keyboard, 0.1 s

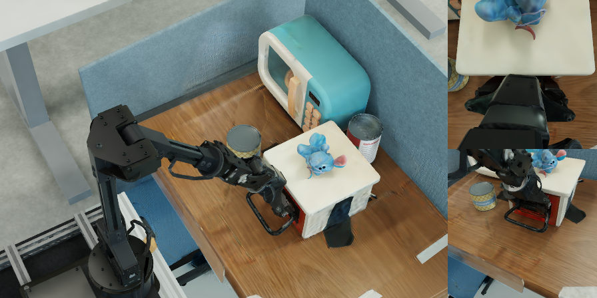R 91 1114 740, 39 87 30, 51 6 -86, 50. Camera 1175, 0 80 60, 100 0 0

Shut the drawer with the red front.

> a9 r3 s5 j1
